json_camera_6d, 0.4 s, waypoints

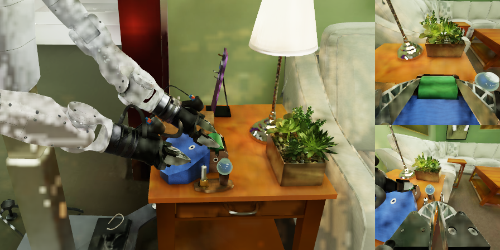R -9 97 950, 85 30 44, 27 47 -84, 7. L 83 42 1135, 80 50 32, 5 48 -88, 80. Camera 681, 0 -87 -49
{"right": {"position": [-0.009, 0.097, 0.950], "rotation": [0.456, -0.829, -0.325, 0.265, 0.475, -0.839], "gripper": 0.007}, "left": {"position": [0.083, 0.042, 1.135], "rotation": [0.592, -0.721, -0.360, 0.053, 0.480, -0.875], "gripper": 0.080}}

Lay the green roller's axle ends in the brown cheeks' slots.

{"right": {"position": [-0.009, 0.097, 0.950], "rotation": [0.456, -0.828, -0.325, 0.265, 0.475, -0.839], "gripper": 0.007}, "left": {"position": [0.083, 0.042, 1.135], "rotation": [0.590, -0.718, -0.369, 0.054, 0.491, -0.870], "gripper": 0.092}}
